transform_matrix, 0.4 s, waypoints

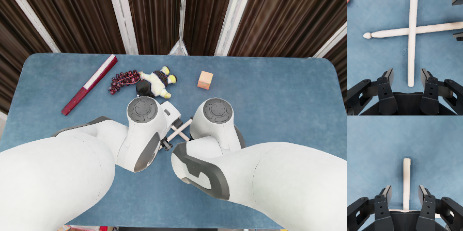R 466 -81 67, 6 5 -100, -79 62 -1, 47. L 461 52 76, 8 -7 -99, -70 -71 0, 47. Camera 233 1 880, 37 1 -93, 6 -100 2
right matrix: -0.615 -0.787 0.056 0.466 -0.786 0.617 0.048 -0.081 -0.072 -0.014 -0.997 0.067; gripper: 0.047
left matrix: 0.705 -0.705 0.080 0.461 -0.701 -0.709 -0.073 0.052 0.108 -0.004 -0.994 0.076; gripper: 0.047

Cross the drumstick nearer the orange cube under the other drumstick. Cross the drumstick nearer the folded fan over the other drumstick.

right matrix: -0.621 -0.783 0.040 0.452 -0.781 0.623 0.052 -0.115 -0.066 0.001 -0.998 0.169; gripper: 0.085
left matrix: 0.707 -0.703 0.072 0.441 -0.699 -0.711 -0.075 0.083 0.104 0.003 -0.995 0.172; gripper: 0.085
